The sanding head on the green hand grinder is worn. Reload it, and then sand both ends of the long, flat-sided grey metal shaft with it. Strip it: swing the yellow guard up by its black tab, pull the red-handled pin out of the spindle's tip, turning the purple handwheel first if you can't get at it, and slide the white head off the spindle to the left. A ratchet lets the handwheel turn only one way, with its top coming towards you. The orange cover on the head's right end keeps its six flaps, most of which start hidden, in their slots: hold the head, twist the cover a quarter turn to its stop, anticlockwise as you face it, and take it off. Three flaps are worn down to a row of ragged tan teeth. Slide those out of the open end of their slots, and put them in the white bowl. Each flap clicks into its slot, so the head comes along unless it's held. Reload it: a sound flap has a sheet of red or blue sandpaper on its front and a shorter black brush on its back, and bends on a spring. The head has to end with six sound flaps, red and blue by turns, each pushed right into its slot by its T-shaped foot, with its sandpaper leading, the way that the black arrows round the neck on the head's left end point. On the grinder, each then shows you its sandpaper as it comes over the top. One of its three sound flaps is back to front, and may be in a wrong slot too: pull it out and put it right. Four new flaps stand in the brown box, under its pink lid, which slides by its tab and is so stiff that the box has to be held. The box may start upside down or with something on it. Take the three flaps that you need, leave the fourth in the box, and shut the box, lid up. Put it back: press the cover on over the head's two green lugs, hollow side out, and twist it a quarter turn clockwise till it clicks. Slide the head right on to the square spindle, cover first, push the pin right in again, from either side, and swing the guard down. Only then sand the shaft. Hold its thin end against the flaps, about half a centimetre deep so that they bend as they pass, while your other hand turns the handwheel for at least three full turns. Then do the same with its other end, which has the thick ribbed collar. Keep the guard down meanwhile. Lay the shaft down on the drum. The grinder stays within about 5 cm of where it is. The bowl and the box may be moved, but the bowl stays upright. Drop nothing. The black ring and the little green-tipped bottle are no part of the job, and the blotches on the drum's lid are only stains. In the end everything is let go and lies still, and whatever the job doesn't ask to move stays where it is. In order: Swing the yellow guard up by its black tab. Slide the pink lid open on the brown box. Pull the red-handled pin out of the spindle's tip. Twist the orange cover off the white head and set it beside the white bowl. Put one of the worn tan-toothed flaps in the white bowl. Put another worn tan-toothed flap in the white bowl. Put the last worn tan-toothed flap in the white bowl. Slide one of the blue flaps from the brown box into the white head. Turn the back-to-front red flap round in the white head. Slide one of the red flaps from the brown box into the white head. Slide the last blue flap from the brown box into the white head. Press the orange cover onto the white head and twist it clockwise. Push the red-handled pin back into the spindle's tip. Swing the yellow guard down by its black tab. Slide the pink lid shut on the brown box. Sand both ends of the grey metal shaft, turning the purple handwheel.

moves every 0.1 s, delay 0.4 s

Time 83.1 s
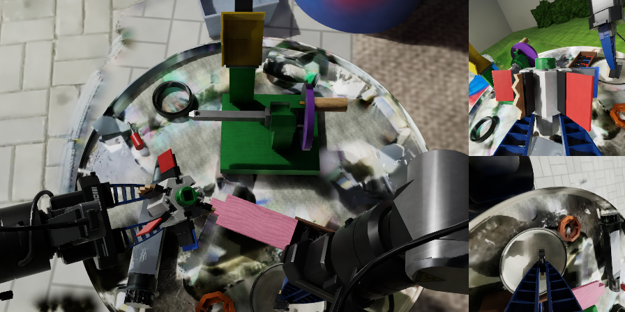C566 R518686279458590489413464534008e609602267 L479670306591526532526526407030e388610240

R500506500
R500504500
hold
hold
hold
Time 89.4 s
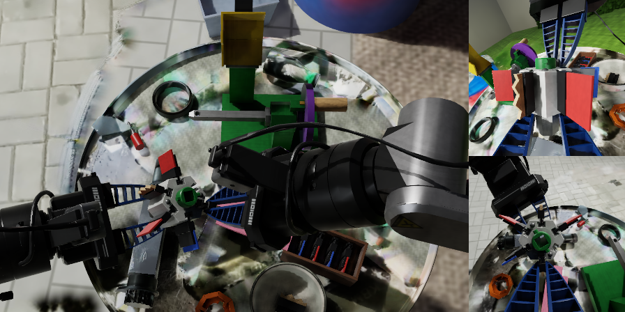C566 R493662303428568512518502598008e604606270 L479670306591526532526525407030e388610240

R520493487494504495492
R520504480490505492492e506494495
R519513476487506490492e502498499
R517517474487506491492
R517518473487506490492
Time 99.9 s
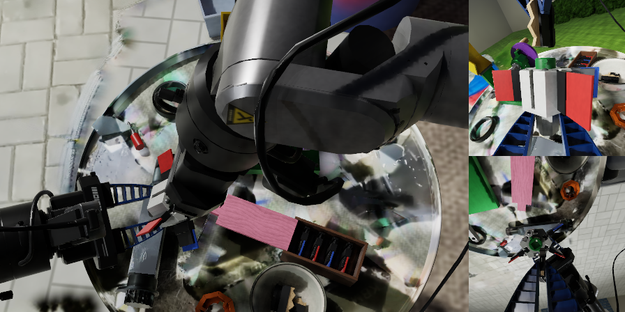C566 R486643302474596500476494403008e570575283 L479670306591526532526526407030e388610239

R526516480488512494492e512498497
R527518480488512494492e512498497
R527518483489512494492
R516511489493507496492
R516513488493507496492
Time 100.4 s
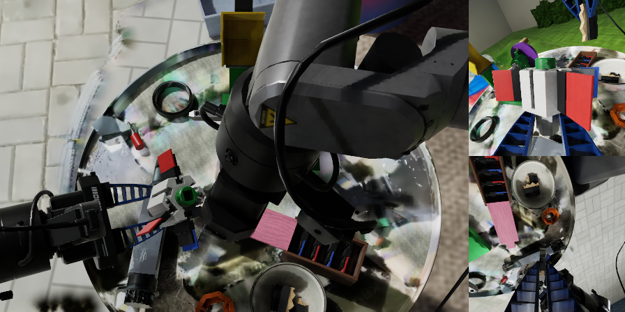C566 R499650292483597484454478414008e575576282 L479670306591526532526526407030e388610239

R520517483490510495492
R517514488492507497492e507500498
R514517490493506497492e505501499
R517524489493508496492
R516524487493507496492
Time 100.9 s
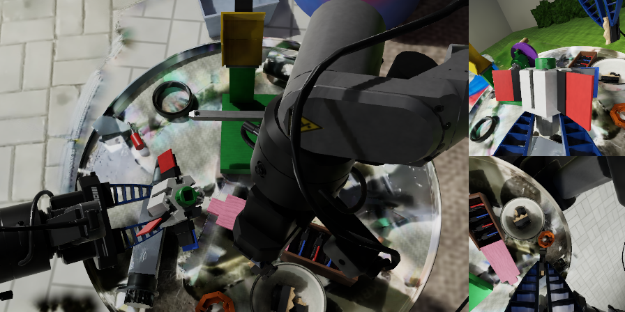C566 R509657284488595470438469428008e579577281 L479670306591526532526526407030e388610239

R510526492496504498492
R504528497498502499492
R503528495
R502522497498501500492
R502513498
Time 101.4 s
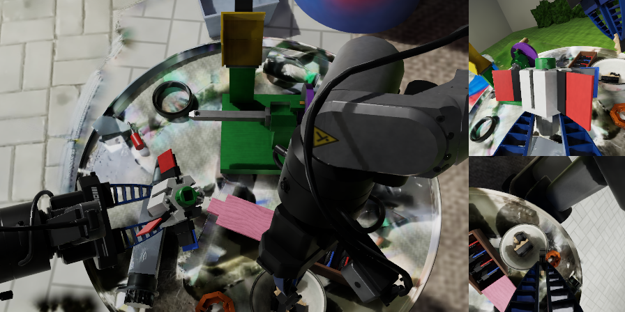C566 R517668278489591461428465440008e583580281 L479670306591526532526526407030e388610239

R501511500
R500512500
R500511499
R500509500
R500508500
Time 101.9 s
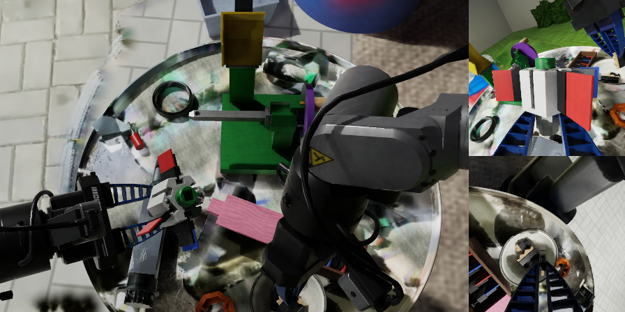C566 R518678277489590458427464442008e582586282 L479670306591526532526526407030e388610239

R500507500
R500507499
R500507500
R500506500
R500503500
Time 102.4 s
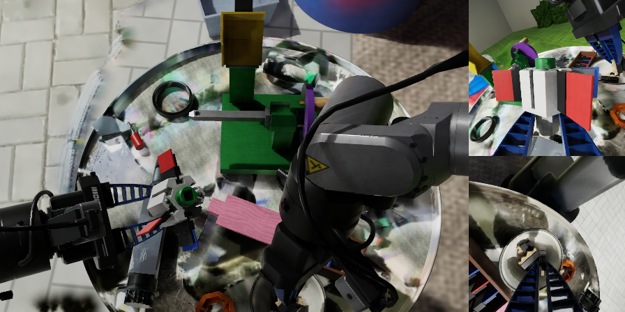C566 R518683277489590458427464442008e582589283 L479670306591526532526526407030e388610239

hold
hold
hold
R500501500500500500514
R500501500500500500514
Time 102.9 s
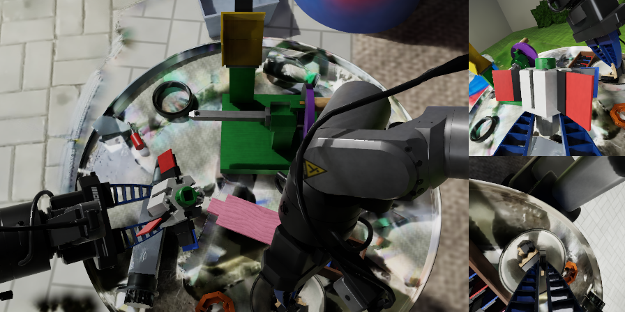C566 R518685277489590458427464442008e581590283 L479670306591526532526526407030e388610239

R500500500500500500511
hold
hold
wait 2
R501484501502500499500
R503467502503500499500
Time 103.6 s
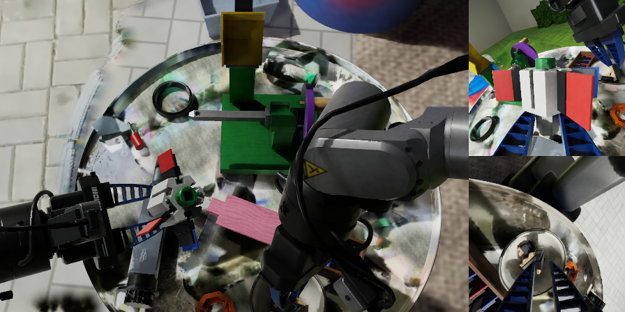C566 R518685277489590458427464442021e581589283 L479670306591526532526526407030e388610239

R509473511511500498500
R516488518518500495500
R519497516519499494500
R519500516518498494500e508486494
R519502516518498494496e507491495
R518502515518499494500
R519502515518499494500
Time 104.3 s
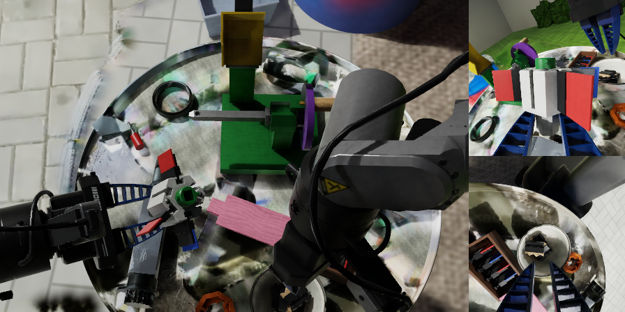C566 R523677282494597476425480437021e585580280 L479670306591526532526526407030e388610239

R518502514517499494500
R511501507510499497500e504504500
R509501504508499497500e505509501
R510502508510500497500
R506502503506499498500
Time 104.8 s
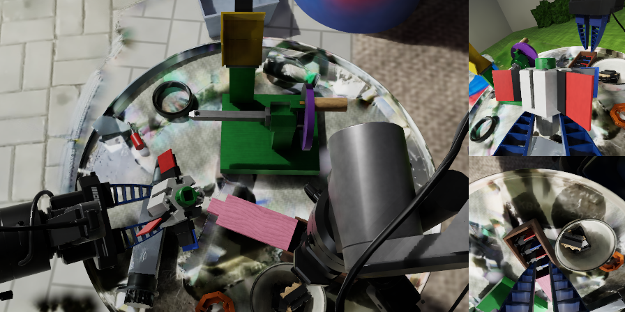C566 R532678293505599510425510435018e587574278 L479670306591526532526526407030e388610239

R503502498498477493500
R501501499495455488500
R500499501496449487500e505503499
R500499501495449487500e507507499
R499500500494450488500
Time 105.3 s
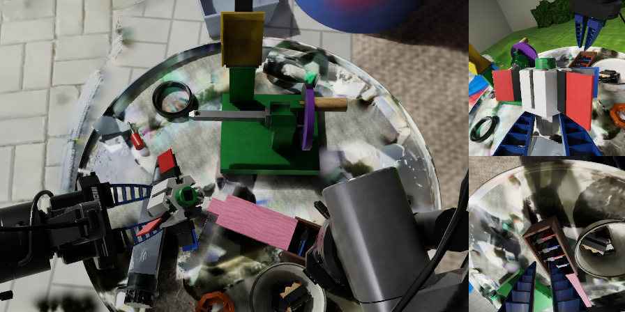C566 R536679296509597524432524431018e587575278 L479670306591526532526526407030e388610239

R500499502495450488500
R501499502496450487500
R501499502496450487500e501504501
R500499500495450487500e502507502
R499500500494450488500
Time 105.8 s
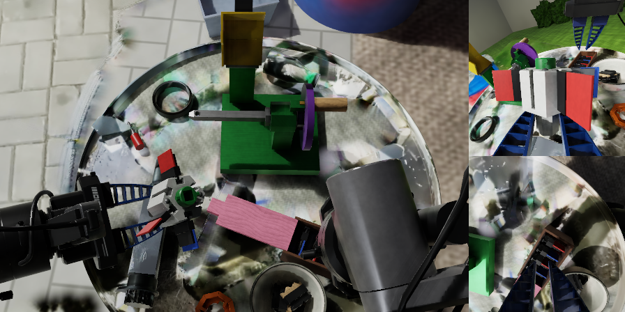C566 R536679295509597524525521406018e588576278 L479670306591526532526526407030e388610239

R499504501497472493500
R499508501500495499500
R500509499
R501508499
R500507500
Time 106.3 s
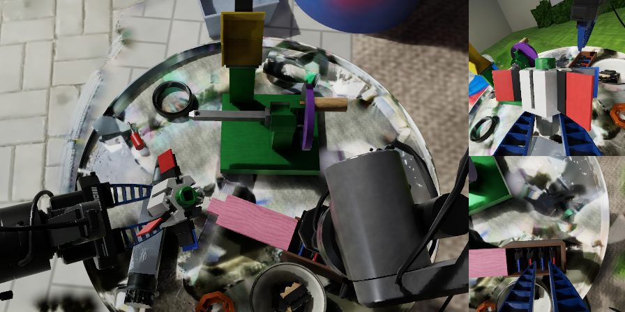C566 R536679296509596525593501462018e587576278 L479670306591526532526526407030e388610239

R500507500
R500507499
R500506499
R500503499
hold
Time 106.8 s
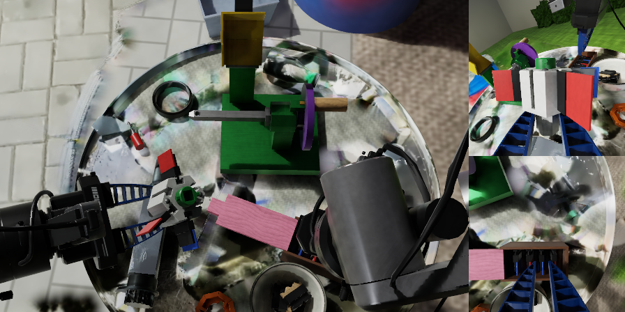C566 R536683296509596525594501465018e586578279 L479670306591526532526526407030e388610239

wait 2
R499503500500501500500
R498505500
R499507500
R500508500
R501509499
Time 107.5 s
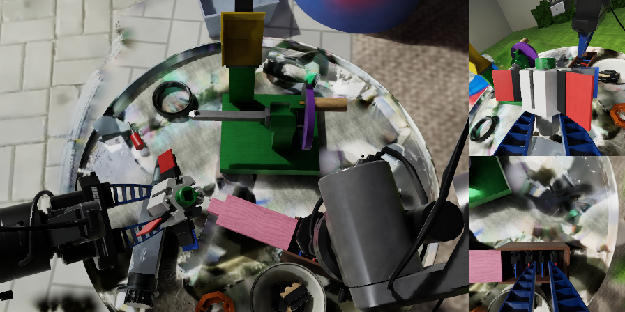C566 R536684296509596525593501464018e586579280 L479670306591526532526526407030e388610239

R500509499
R500512500
R500514500e500517503
R501509499e502513501
R499503499
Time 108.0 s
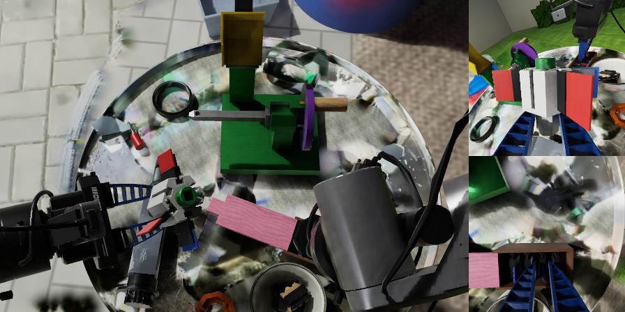C566 R536688296509596525593501464018e585582281 L479670306591526532526526407030e388610239

R499500501500500500482
R500500500500500500482
R500500500500500500492
R500500500500500500492
R500500500499500500492
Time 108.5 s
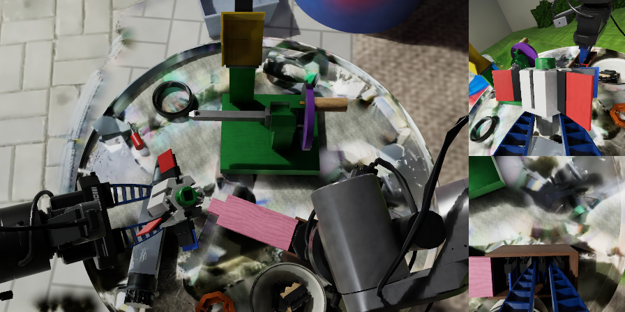C566 R536692296509596525593501464013e585586281 L479670306591526532526526407030e388610239

R500490500
R500481500
R499474502
R499473502
R499472503
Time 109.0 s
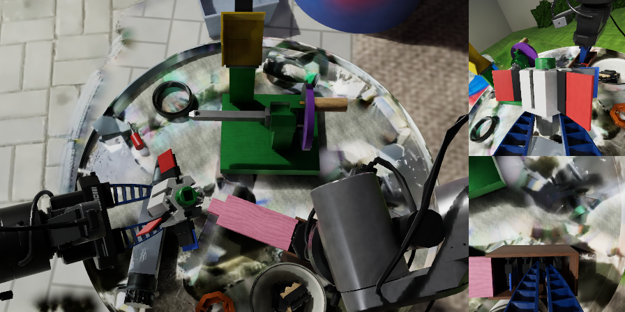C566 R536692296509597524593500464008e585585281 L479670306591526532526526407030e388610239

R499473503
R494469503501504501492
R489465504500508503492
R481471507499512505492
R478480509498515507492e491489500
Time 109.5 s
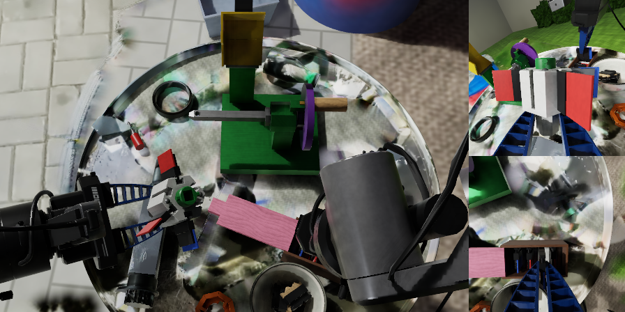C566 R536680295510597523593500463008e587578279 L479670306591526532526526407030e388610239

R476484507497516507492e489492501
R476484508497516506492
R475484507497516506492
R476484507498516507492
R476484506498516507492
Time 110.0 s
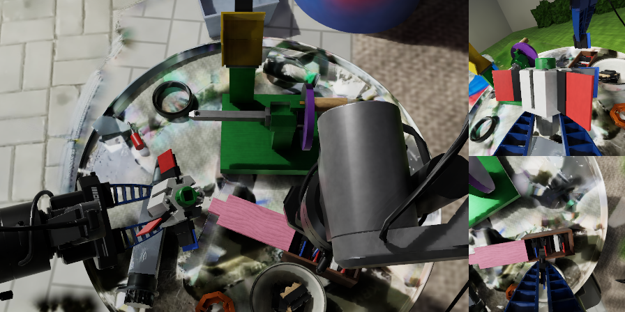C566 R529668296506598517584504445008e585571278 L479670306591526532526526407030e388610239

R475484505497516507492
R475484506497516507492
R476484506497516507492
R475484506497516507492
R475484506497516507492
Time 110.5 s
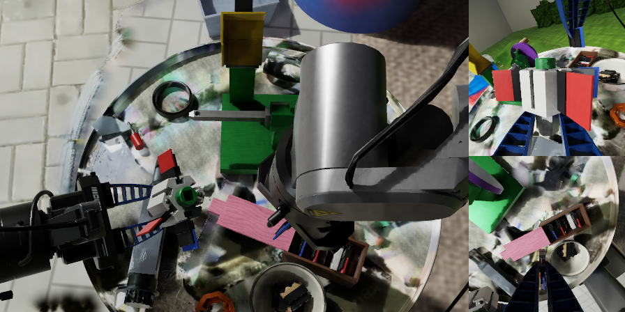C566 R517660299499599510562508422008e580570279 L479670306591526532526526407030e388610239

R475484506497516507492
R476484505497516507492
R475484505497516507492e492503503
R475484505497515507492e492504503
R476485504496515507492
